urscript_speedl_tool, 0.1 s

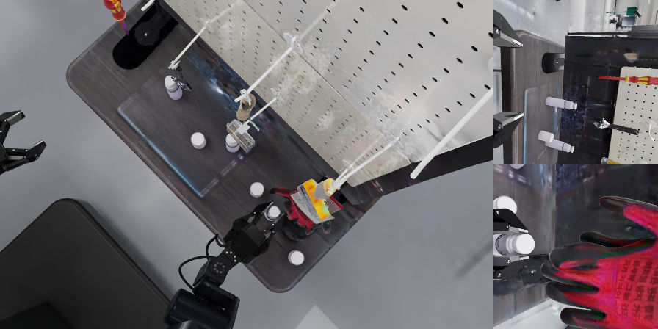R 70 1297 40, 62 50 61, 70 0 -71, 27. L -455 1282 227, 78 20 59, 62 -12 -78, 80. Camera 1401, 1 99 11, 100 -1 0

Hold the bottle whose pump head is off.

speedl(in_tool([0.011, -0.001, -0.105, 0.09, -0.02, -0.08]), a=5) # right
rq_move(255) # right
speedl(in_tool([-0.021, 0.134, 0.082, -0.26, -0.18, 0.12]), a=5) # left
rq_move(106) # left
